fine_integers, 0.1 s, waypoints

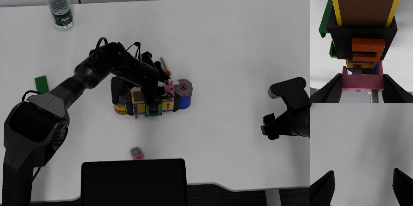R 232 -293 177, 46 12 -88, 25 -97 0, 66. L 366 -40 103, 4 -61 -79, 100 7 0, 43. Camera -193 17 1144, 45 -2 -89, -5 -100 0
23233,-29270,17741,-29676,-3794,-7459,6615,36610,-3990,10277,17700,19012,-6068,4350

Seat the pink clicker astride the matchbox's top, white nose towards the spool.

23283,-29260,17733,-29700,-3804,-7369,6728,36410,-3981,10077,17667,19011,-6084,3246
